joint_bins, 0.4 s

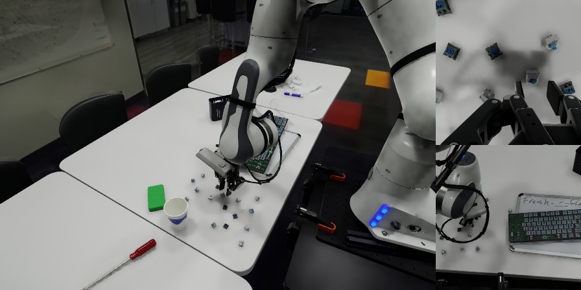R joints -13 42 14 -140 15 184 90, 446 34 25, 6 16 -98, 94 -33 1, 34. Camera 154 567 689, 41 -68 -60, -87 -50 -2

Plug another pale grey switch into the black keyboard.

129 128 128 128 128 128 128 91
